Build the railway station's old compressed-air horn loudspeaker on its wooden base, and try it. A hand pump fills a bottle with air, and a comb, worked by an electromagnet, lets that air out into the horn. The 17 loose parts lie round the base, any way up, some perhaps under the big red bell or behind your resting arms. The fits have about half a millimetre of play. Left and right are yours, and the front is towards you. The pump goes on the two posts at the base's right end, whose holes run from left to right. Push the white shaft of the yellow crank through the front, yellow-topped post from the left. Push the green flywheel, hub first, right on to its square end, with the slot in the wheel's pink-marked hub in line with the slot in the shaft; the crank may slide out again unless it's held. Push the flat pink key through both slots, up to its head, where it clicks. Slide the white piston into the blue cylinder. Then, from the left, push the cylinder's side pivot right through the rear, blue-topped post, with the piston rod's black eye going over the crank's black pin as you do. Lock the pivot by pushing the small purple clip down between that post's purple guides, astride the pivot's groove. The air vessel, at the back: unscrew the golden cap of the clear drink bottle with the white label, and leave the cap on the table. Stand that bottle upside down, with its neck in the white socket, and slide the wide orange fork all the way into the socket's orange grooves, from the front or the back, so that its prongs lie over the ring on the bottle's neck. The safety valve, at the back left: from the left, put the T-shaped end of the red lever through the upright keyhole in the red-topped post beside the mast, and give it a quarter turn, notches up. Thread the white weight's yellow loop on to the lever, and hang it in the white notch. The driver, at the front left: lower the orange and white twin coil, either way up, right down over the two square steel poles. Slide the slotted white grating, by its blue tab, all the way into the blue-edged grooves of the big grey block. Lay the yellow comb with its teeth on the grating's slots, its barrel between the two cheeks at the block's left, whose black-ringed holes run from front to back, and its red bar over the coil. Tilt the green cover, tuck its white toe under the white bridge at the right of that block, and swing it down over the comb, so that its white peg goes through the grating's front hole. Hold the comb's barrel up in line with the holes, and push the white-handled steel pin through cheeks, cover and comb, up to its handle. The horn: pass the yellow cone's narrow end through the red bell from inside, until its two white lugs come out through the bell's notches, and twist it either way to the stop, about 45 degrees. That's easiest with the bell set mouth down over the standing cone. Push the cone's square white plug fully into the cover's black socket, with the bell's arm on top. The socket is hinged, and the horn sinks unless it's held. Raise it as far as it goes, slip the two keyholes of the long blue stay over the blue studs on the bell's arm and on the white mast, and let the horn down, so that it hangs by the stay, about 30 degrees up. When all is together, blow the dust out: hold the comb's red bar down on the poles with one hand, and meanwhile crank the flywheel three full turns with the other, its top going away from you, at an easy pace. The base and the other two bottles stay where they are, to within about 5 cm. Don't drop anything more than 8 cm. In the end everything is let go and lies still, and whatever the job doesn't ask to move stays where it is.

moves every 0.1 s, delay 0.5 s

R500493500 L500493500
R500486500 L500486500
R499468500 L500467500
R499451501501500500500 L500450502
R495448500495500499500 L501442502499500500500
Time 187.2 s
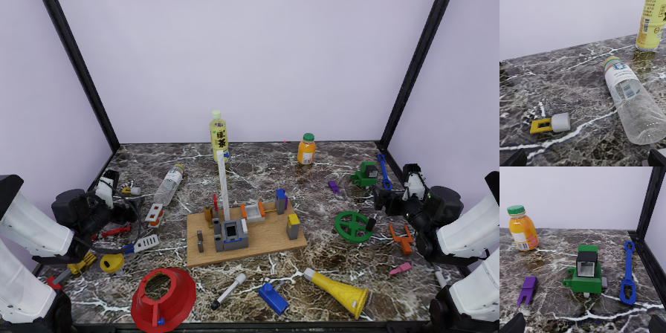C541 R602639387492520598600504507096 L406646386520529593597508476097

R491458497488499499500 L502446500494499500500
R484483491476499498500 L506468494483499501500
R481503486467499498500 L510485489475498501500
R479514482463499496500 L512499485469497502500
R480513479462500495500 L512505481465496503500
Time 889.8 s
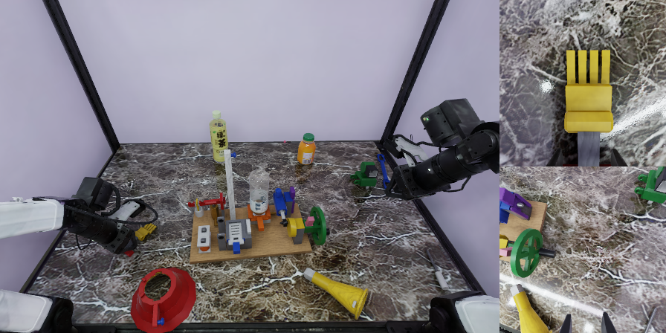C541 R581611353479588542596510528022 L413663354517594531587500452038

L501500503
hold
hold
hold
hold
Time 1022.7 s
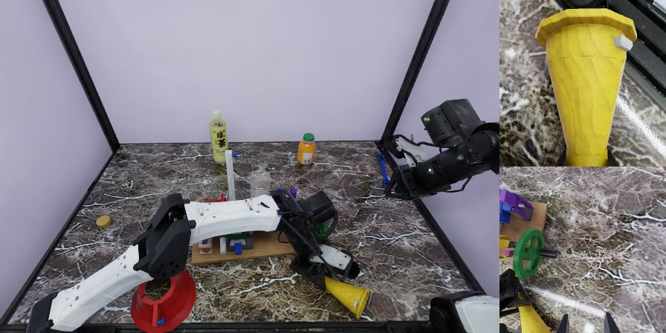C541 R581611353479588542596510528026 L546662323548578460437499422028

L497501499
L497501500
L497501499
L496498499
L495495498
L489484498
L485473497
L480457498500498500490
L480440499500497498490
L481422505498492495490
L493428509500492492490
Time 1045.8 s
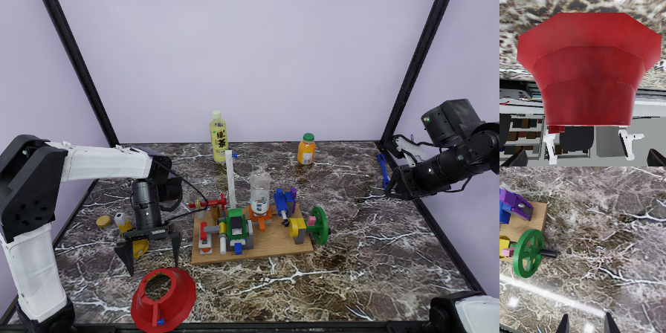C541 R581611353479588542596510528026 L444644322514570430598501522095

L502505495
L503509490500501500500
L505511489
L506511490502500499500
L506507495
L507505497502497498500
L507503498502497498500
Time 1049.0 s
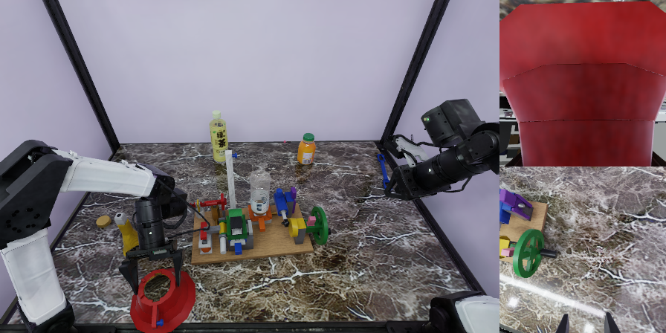C541 R581611353479588542596510528026 L446651315514571431598500520089

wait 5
L500496500
L500492500
L500479501500499500490
L501466502501498500490
L502452507502492498490
L503444510502487498490
L503442512501480497490
L503443516500475496490
L504444518499472495490
L505444519499471493490
L507443520498471492490
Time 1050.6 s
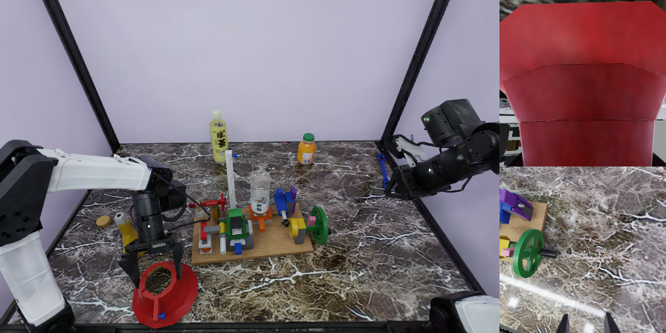C541 R581611353479588542596510528026 L448644317517573434598496521088

L508443521498471491490
L509441522497472489490
L510440523497472488490
L508441524497472486490
L507442524497472486490
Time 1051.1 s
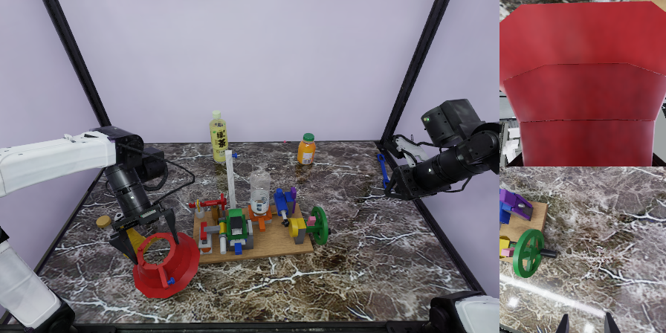C541 R581611353479588542596510528026 L450624326543574449585485550088

L498455523496472488490
L490467523495472491490
L479485523494472495490
L471498522493472498490
L466509520491472500490
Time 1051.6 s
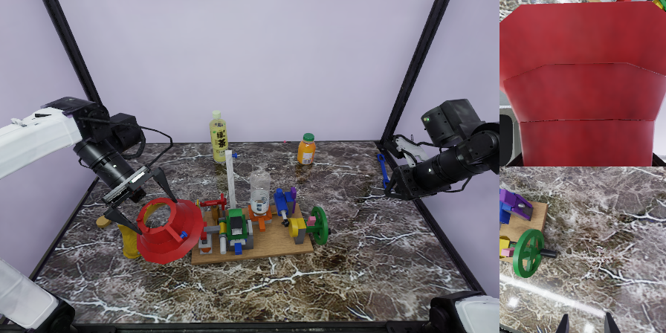C541 R581611353479588542596510528026 L453607334564569465565476572088

L464513520491472501490
L463513520492473501490
L463514520493473502490
L463514519494474503490
L465514518495476504490
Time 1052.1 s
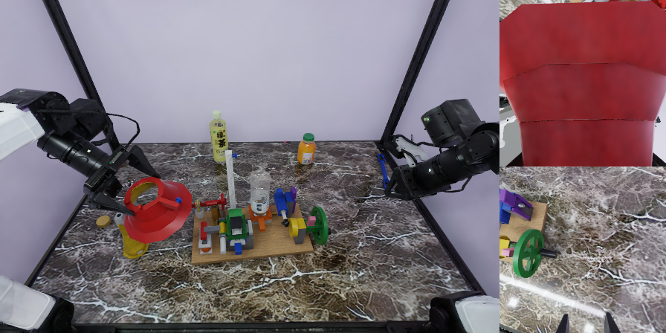C541 R581611353479588542596510528026 L446600340576563485535480592088

L470512516496481505490
L474511514497484505490
L477510513497487505490
L479510511497488504490
L480508510498489504490
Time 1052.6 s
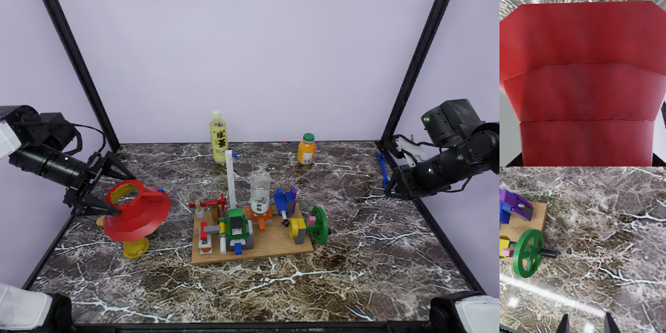C541 R581611353479588542596510528026 L432605346577564503502493600088

L483508509498490504490
L485507508499492504490
L486506507500493504490
L486506507500493504490
L485506507500492504490
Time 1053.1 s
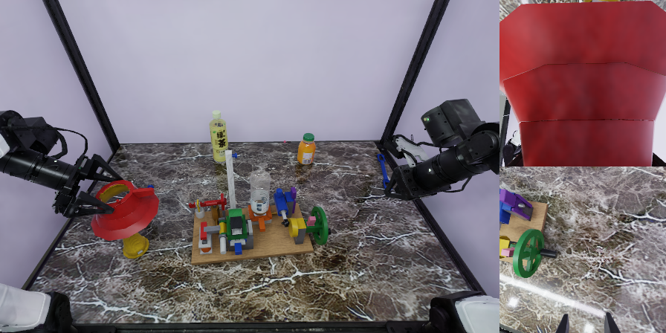C541 R581611353479588542596510528026 L425608349574566512484499599088

L486505507500493504490
L489504506500495503490
L491503505501497503490
L492502505501498503490
L492502505501498503490
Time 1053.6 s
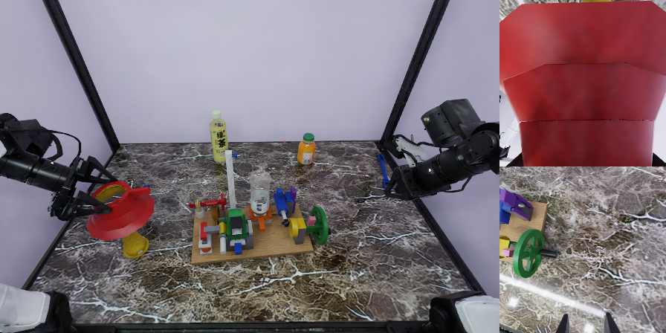C541 R581611353479588542596510528026 L421610350572568516477502597088

L492502505501498503490
L493502504501498503490
L496501504
L498500503
L499500502
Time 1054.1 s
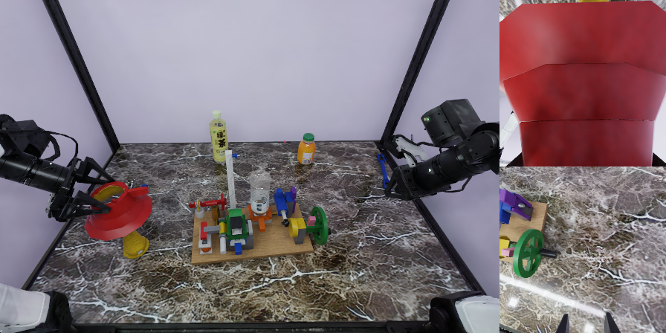C541 R581611353479588542596510528026 L420611351571568518474502597088

hold
hold
hold
L500502500
L500506500
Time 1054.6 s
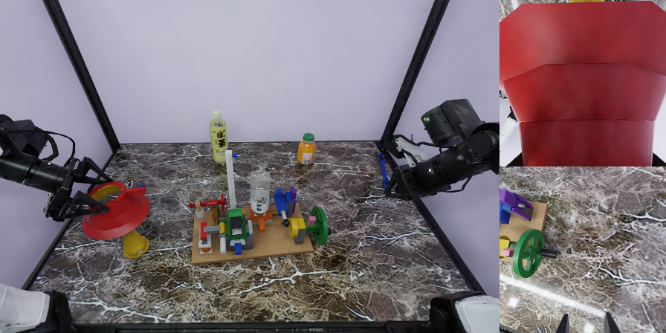C541 R581611353479588542596510528026 L418611352569570519472501596088

L500514500500500498490
L499523499
L500533498
L501536499
L501539501503501498490
L501541502504501499490
L501542503505501499490
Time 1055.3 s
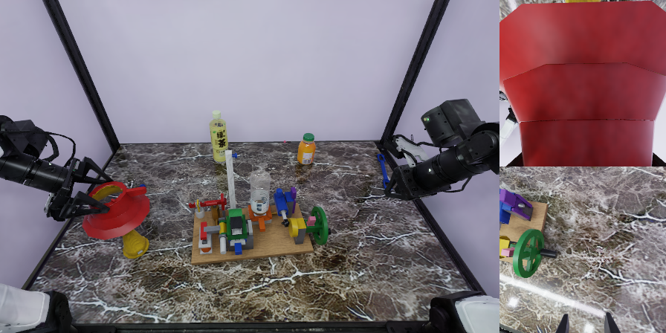C541 R581611353479588542596510528026 L418613352568570520472501596088

L502542504505502499490
L502539504505502499490
L501536505504502499490
L502529504504502499490
L502524503504502499490
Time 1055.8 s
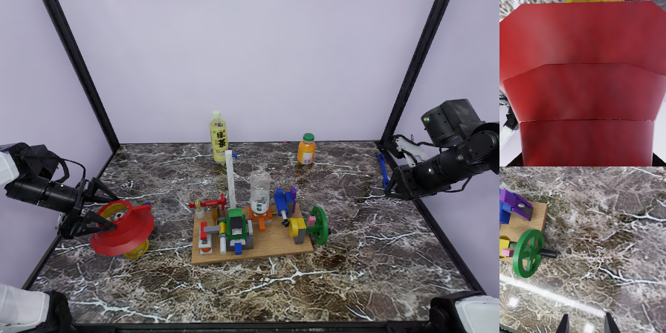C541 R581611353479588542596510528026 L418628351569570518470505595088

L502520502504502499490
L502517500503502498490
L503515499502502498490
L503512498502502498490
L504510498502502498490
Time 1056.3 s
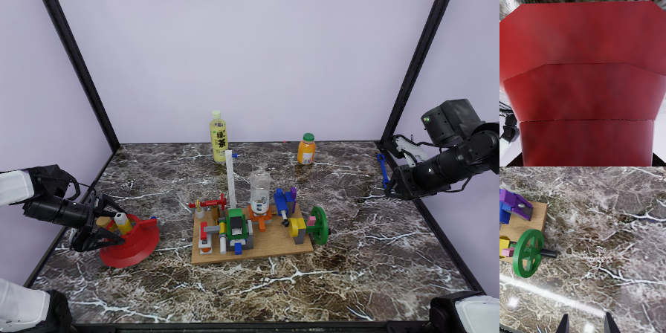C541 R581611353479588542596510528026 L417642351568570519470504595088

L504509497502502498490
L504509497
L504509496
L504509496
L504507495
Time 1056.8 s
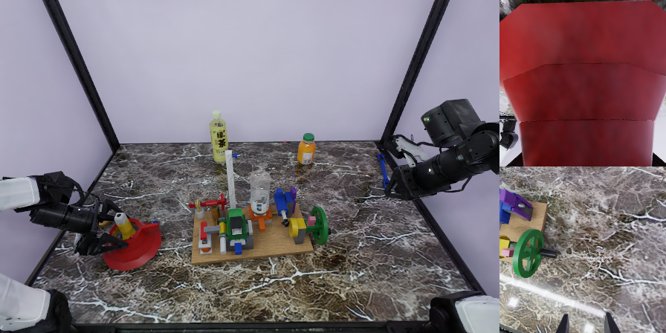C541 R581611353479588542596510528026 L417648352568570520470502595088

L504505495
L504503495
L504502495
L504502495500502498490
L504502495500502498490
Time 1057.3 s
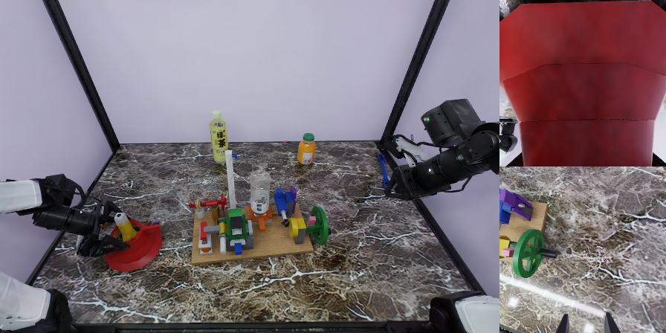C541 R581611353479588542596510528026 L417650353568570521470501595088

L504502495
L504501496
L504500497
L503500498
L503500498
L502500498
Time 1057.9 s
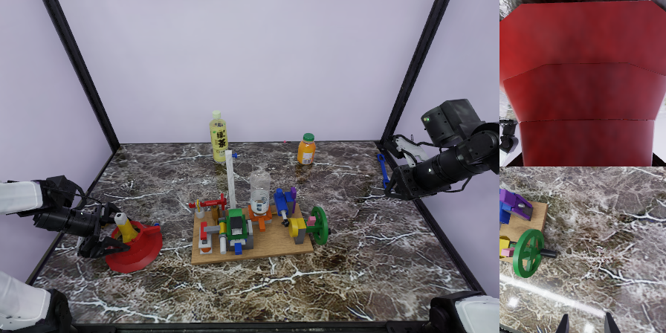C541 R581611353479588542596510528026 L417651352568570521471500596088

L502500498
L502500498
hold
hold
L500500500499500500514
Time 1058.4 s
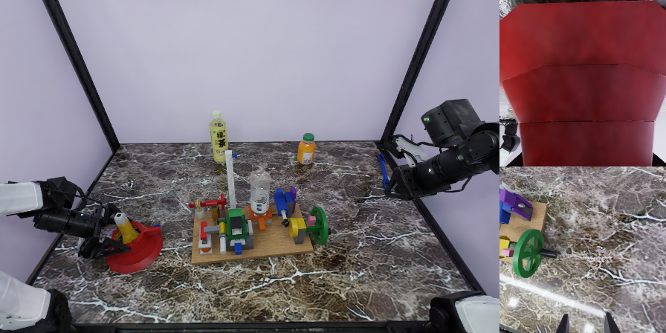C541 R581611353479588542596510528026 L417651352569569521472500596088

L500500500500500500510
L499500500500500500508
hold
L498500502
L499500502
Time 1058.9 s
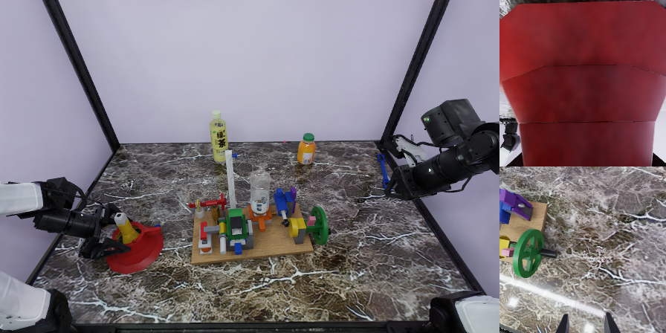C541 R581611353479588542596510528026 L418651352570569521472500596088

L499500502
L499500502
L496498501
L494496501
L489490499
L483484497
L481481496
L483482494
L490488493
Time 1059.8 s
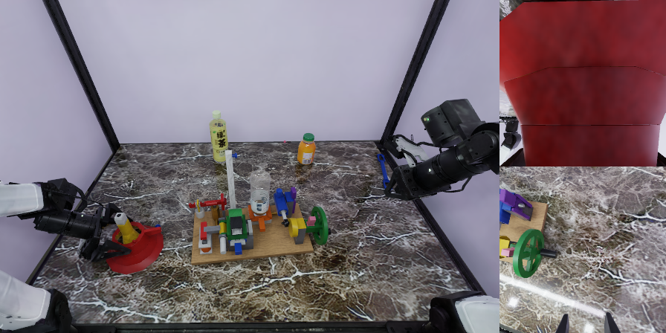C541 R581611353479588542596510528026 L418651351570568520472501596096

L495492493
L498496495
L498497497
L497497499
L497497499
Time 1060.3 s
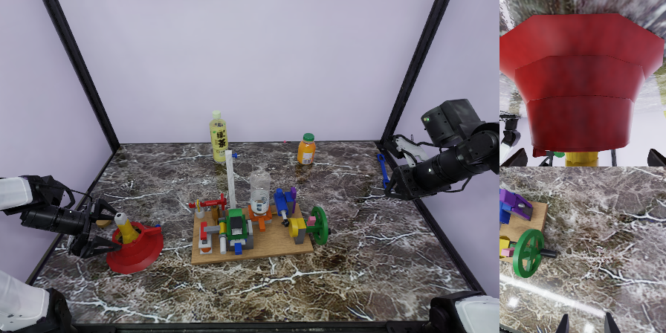C541 R581611353479588542596510528026 L413646351570568522471499596096

L497498500
L498498500
hold
hold
hold
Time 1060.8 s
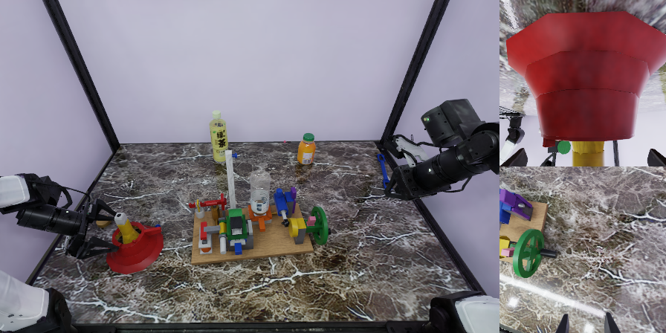C541 R581611353479588542596510528026 L413645350571568520472500596096

hold
L499496500502501502460
L499492500504503503460
L499481499508508505468
L499472498511513507493
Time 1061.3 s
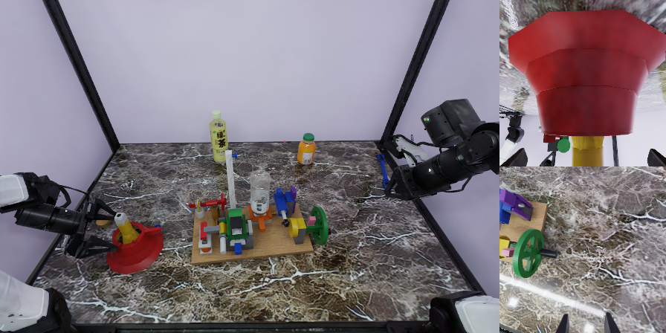C541 R581611353479588542596510528026 L412645350571568520472501596096

L500465497513517509500
L502463494514519510500
L504466491514521511500
L504469489514522511500
L504479490514523511500
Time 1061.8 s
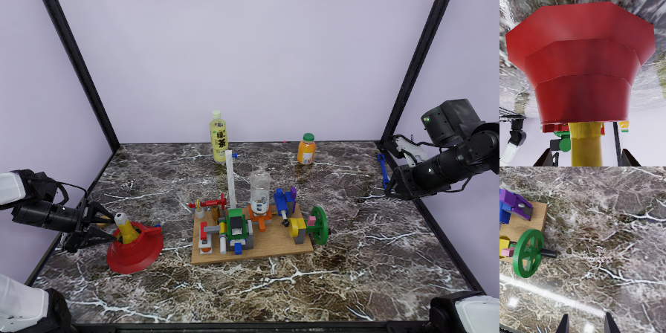C541 R581611353479588542596510528026 L411641350569569521475495597053

L504487491515523511500
L504497492515523511500
L503500493516523512500
L502501496518523512500
L501502498518523512500
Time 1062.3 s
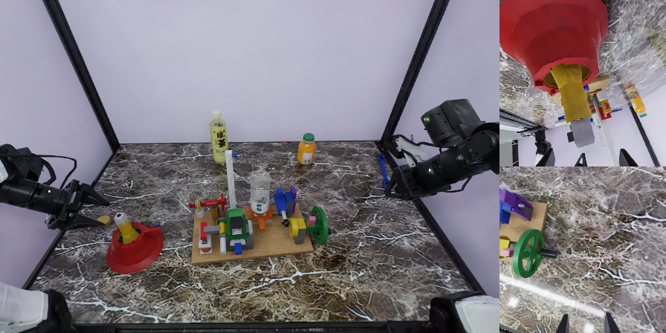C541 R581611353479588542596510528026 L410627351563574523497472596051

L501503499519523512500
L501504499519523513500
L501505500519523513500
L501506499519523513500
L500508501519523513500
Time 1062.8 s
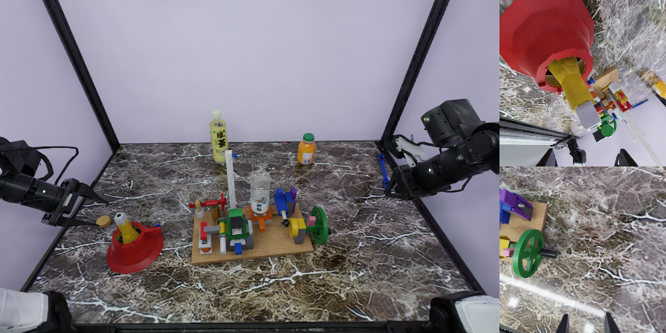C541 R581611353479588542596510528026 L410624348559578522524457587051

L499508502519523513500
L499508503520523513500
L500507504520524513500
L500507504520524513500
L500507505521524513500
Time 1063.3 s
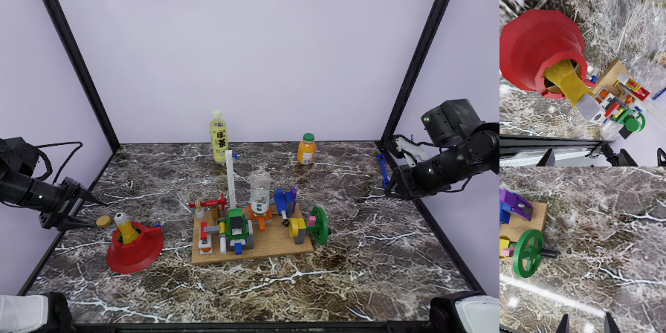C541 R581611353479588542596510528026 L411623346554580525550446568051

L500507505521524513500
L500507505521524513500
L500506505521524513500
L500506506521523513500
L500506506521523513500
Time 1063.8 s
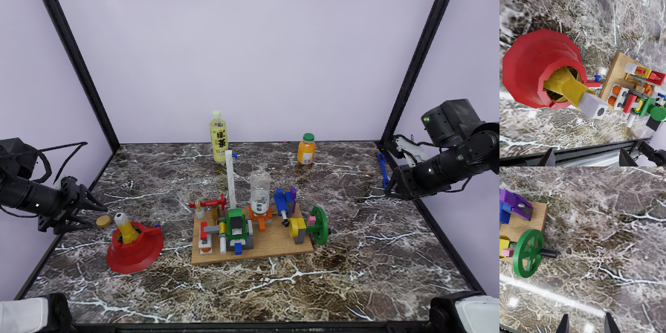C541 R581611353479588542596510528026 L410623345550582529571443541051

L500505506521523513500
L500505507521524513500
L500505507521524513500
L499506507521524513500
L500507507522524513500
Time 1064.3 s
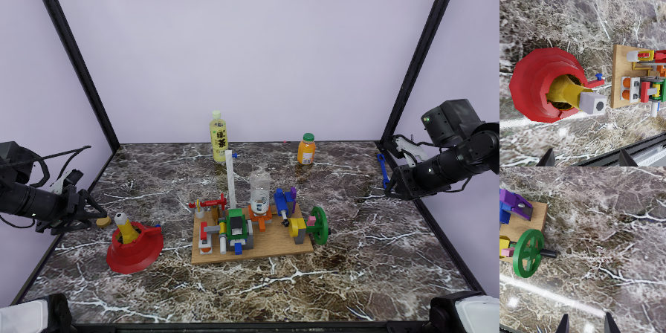C541 R581611353479588542596510528026 L410623344546582534585448510051

L500510507522524512500
L500512508522523512500
L500514509522523511500
L502514509523524511500
L503514510523523510500
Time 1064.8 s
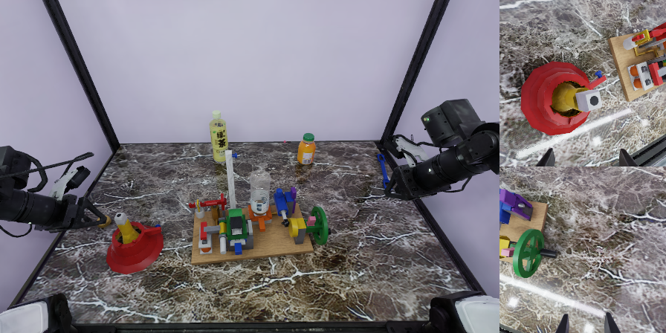C541 R581611353479588542596510528026 L410624343545580540589461477051

L504514511522523509500
L506513514519518506500
L507510516515514503500
L508509516511510501500
L509506516510508500500
